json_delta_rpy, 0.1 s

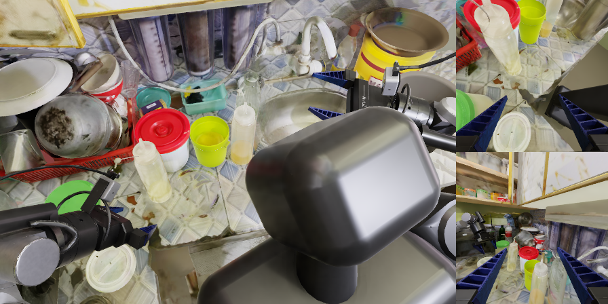R 312 -266 380, 66 72 21, 72 -69 9, 100. L 347 193 171, 28 -63 -73, -85 -51 12, 103. Camera 1 148 824, 49 -30 -82, -52 -86 0

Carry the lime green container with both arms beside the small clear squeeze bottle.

{"right": {"position": {"x": 1.8, "y": 25.8, "z": 4.4}, "rotation": {"roll": 0.1, "pitch": -1.5, "yaw": 4.9}, "grip": 0.88}, "left": {"position": {"x": -3.5, "y": -9.6, "z": -13.8}, "rotation": {"roll": -1.4, "pitch": -1.8, "yaw": 1.1}}}
